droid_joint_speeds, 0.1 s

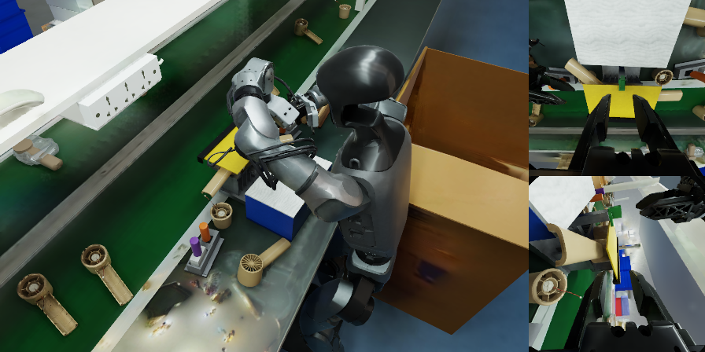R joints -32 -57 5 32 -35 -79 -1, 290 -145 156, 42 90 -7, 17 0 99, 32. L joints -134 29 -99 28 -35 -37 -92, 260 -19 211, 0 -1 -100, 5 100 -1, 30. Camera -78 568 801, 33 -59 -74, -87 -48 0

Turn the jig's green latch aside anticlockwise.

[0.00, 0.00, 0.00, 0.00, 0.00, 0.00, 0.00, 0.62, 0.21, 0.03, -0.19, -0.39, 0.45, 0.20, 0.55, 0.64]
